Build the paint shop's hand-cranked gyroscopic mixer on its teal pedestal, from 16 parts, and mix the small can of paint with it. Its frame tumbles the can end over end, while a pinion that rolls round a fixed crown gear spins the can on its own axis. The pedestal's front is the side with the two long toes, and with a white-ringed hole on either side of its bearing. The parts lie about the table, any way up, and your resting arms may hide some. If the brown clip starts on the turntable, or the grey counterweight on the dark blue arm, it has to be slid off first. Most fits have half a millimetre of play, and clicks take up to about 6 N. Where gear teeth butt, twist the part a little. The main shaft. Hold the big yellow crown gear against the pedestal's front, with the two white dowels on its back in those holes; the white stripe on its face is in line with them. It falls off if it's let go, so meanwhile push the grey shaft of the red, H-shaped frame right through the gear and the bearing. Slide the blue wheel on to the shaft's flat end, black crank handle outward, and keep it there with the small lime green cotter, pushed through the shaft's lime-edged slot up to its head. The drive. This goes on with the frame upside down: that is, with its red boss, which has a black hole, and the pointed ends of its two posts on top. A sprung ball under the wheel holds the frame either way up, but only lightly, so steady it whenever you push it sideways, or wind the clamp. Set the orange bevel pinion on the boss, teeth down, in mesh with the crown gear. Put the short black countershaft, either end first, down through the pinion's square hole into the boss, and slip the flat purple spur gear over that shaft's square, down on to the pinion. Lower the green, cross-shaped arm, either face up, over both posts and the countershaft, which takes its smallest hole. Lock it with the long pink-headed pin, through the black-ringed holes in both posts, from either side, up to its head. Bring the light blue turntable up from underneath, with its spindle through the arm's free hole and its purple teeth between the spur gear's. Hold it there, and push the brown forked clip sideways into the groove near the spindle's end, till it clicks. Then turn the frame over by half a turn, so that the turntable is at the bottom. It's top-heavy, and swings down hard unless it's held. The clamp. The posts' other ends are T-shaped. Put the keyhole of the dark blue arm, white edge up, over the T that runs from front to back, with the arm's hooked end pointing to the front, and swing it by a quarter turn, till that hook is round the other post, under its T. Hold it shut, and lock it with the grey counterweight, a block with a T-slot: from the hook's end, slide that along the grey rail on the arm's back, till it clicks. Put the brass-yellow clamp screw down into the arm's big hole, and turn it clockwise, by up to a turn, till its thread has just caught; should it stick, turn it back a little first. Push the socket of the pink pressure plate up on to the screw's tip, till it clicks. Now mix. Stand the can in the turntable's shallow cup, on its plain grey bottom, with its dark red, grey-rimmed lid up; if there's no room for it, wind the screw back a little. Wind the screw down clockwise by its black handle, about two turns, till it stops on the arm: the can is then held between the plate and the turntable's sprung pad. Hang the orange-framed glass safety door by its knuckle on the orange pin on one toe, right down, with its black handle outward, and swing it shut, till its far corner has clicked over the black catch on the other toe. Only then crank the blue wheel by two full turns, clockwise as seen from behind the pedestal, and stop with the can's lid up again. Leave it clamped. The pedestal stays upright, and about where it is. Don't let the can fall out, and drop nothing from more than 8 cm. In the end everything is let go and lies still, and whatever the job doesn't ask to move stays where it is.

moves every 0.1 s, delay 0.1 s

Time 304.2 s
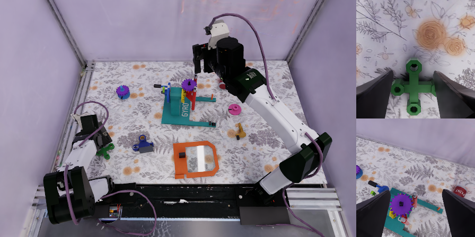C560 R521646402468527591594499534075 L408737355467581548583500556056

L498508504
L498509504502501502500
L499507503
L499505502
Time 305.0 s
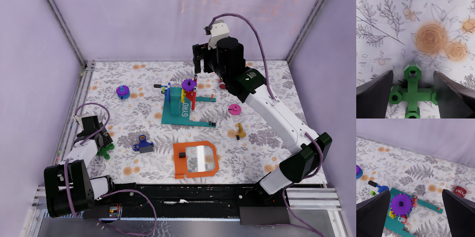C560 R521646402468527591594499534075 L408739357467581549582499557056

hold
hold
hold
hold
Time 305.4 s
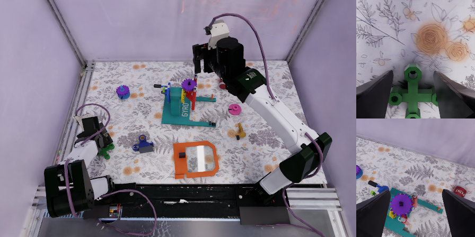C560 R521646402468527591594499534075 L408740357467580550583500556056

hold
L500500499500500500460
L500500499500500500460
L500500499500500500460
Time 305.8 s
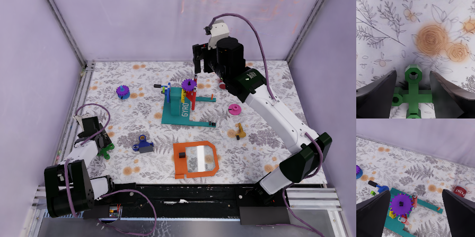C560 R521646402468527591594499534075 L408740357466580550583500556022

L501500500500500500478
L501500500500500500479
L500500500500500500479
L500488499
L500476499
L500465500
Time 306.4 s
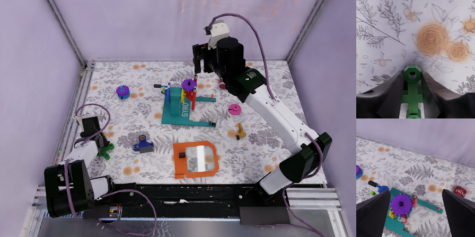C560 R521646402468527591594499534075 L408740355467581548583501556023

L499456504
L499465506
L500480501
L501492498
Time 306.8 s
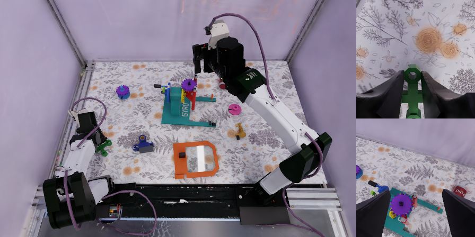C560 R521646402468527591594499534075 L407730357466579551583500556023

L501494500
L500492503
L500490505
L500490506
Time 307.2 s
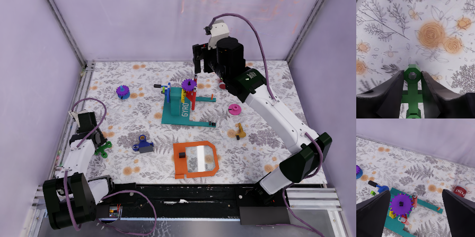C560 R521646402468527591594499534075 L408731355466581548583501556023

L500491506
L500495504
hold
hold
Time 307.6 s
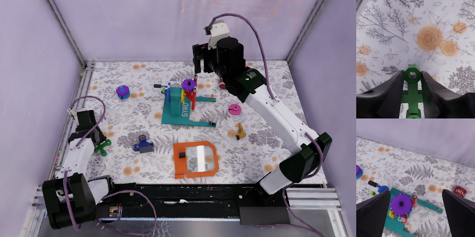C560 R521646402468527591594499534075 L407729356466580549583501556023

hold
R496504500498498503500 L506494509503503499490
R492508500496496506500 L511488518505505499490
R487513499494494509500 L518481528507507498490
R483515499493493512500 L522477535509508497490
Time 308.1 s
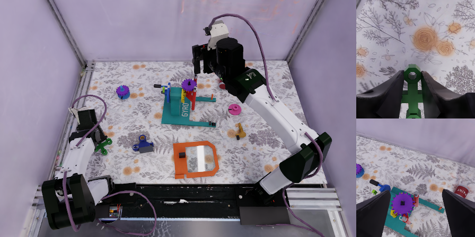C560 R520647402466528590594501535075 L409727359467579552585500553023

R482514500492492515500 L524478537509508496490
R484508501495494513500 L518487527506505496490
R484505501495494514475 L521486527507505495490
R482505501495494514475 L524483528508506495490
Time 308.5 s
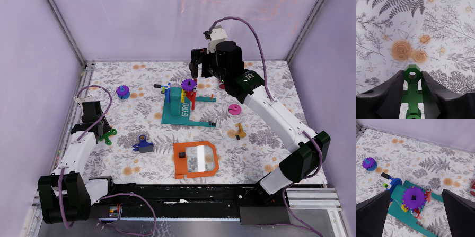C560 R516653400457532585590513541068 L415720368473575560589495546023

R481508500493492516482 L529478534509508494490
R485506502494494513500 L524482529508506495490
R484507501494494513500 L524481528508506494490
R483507500493493514500 L527482527508506494490
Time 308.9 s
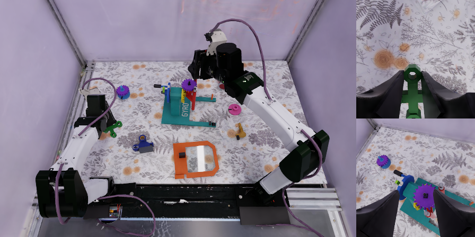C560 R513656399450532580586525544050 L422713375480572567592490539023

R481511499492492515500 L533478530509508493490
R485509500493494512500 L527482526508506494490
R485508500492494512500 L528481525508506494490
R484507499492493513500 L530480524508507493490
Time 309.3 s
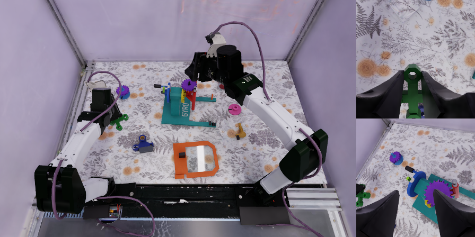C560 R510658397442532575580537547050 L430708381487568572594484532023

R484511498490492514500 L537476527509508493490
R487512500491494511500 L530481523508507493490
R487512499491494511500 L531480522508507493490
R486510497491493512500 L533480521508507493490
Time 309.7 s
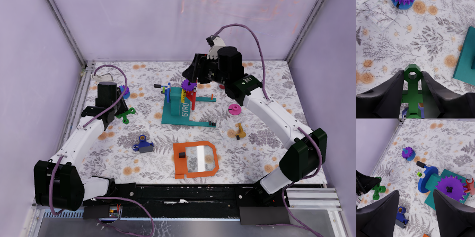C560 R507661396435532569574548547050 L439702386495564577595479524023

R485512496489492513500 L540475523509508492490
R488509498491494510500 L533479521508507493490
R488508497491493510500 L533478519507507492490
R489508496490493511500 L534478518507507492490
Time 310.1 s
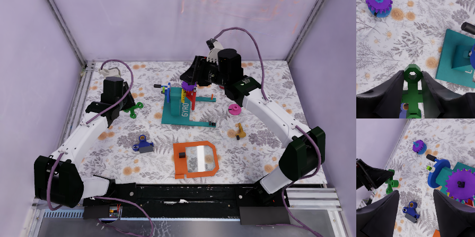C560 R505663393429532562567558546050 L448696390503559580595474516023

R489511494488492512500 L542474519508509491490
R491510497490494510500 L535479516507507492490
R490509496490493510500 L535479514507507492490
R490509495490493510500 L536477513507507492490
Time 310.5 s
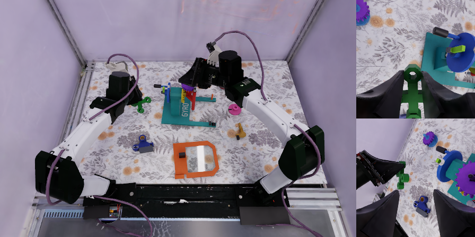C560 R503665391423532556560567544050 L457691393511556582595469508023

R491510493488492511500 L543473514508509491490
R493509495490493508500 L536477513507507492490
R494507497492495507500 L533478512506507492490
R494505499494496505500 L530481510505506492490
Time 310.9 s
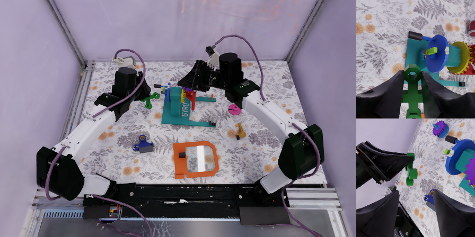C560 R502668388418531548552576540050 L467684394520551584593464499023

R495505500495496505500 L531481509505506492490
R496505501496497504500 L530483507505506493490
R497505502496497503500 L526485507505505493490
R497506503497498503500 L522486508505505494490
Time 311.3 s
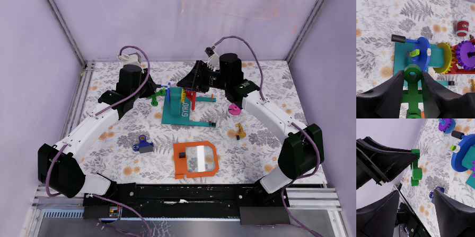C560 R501667387416529545548578539050 L474680395526548584592461494023

R497506504497498502500 L516489509504503494490
R497506504498499502500 L515489508504503494490
R498506505 L515489508504503494490
R498505505 L517489507504504495490
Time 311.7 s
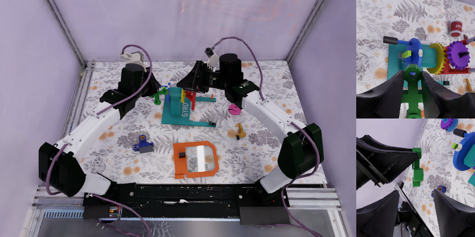C560 R501668387415529544547580538050 L476679395528546584591460492023

R499503503 L518488507504504495490
L518488507504504495490
L515490507504503495490
L512492507503503495490
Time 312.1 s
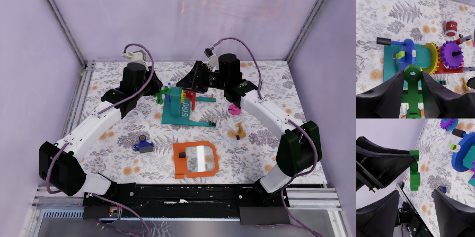C560 R500669388415529544546580538050 L479677395530545584591459490023

L509493507503502495490
L509494507503502496490
L508494508503502496490
L508494508503502496490
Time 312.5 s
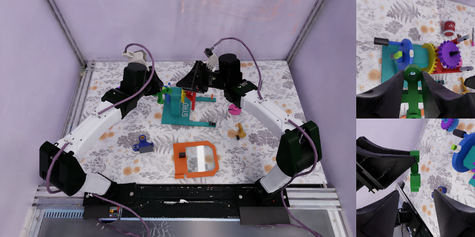C560 R500669388415528544546580538050 L480677395531545584590458489023

L507494507503502496490
L504495505502501497490
L502495503
L500497501
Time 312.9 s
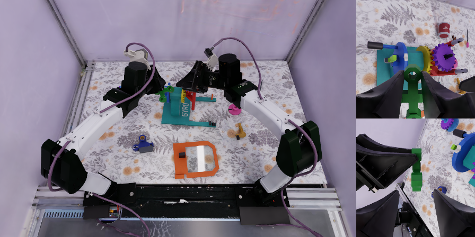C560 R500669388415528544546580538050 L482676397534542584589456486023

hold
L498502500
L498502500
L498502499
L499502499
L499502499
L499502499
L499502499
L499502499
L499502499
R493502499500500499482 L499502499
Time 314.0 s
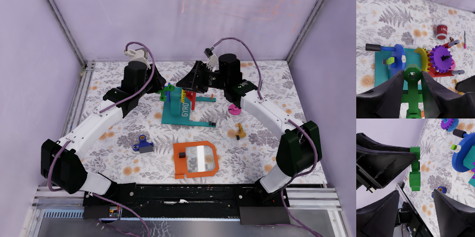C560 R500669388415528544546580538050 L482675397534541585588455486023

R486505499500500499482 L499502499
R481507500501500499487 L499502499
R478509502
R478509503
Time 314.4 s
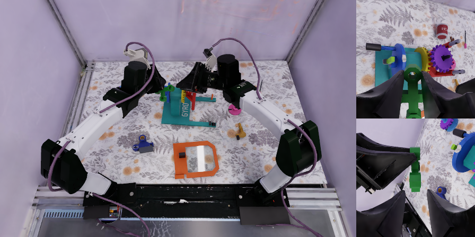C560 R498671387415530543547580537033 L482675397534541584588455486023

R484504505
R486500505
R487498505503501501500
R485498505503501501500
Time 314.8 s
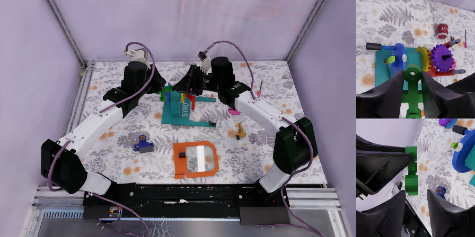C560 R495673388415531544548580537033 L482675397534542584588455486023

R484499504
R484499505
R485497505502500502500
R487495505503500502500
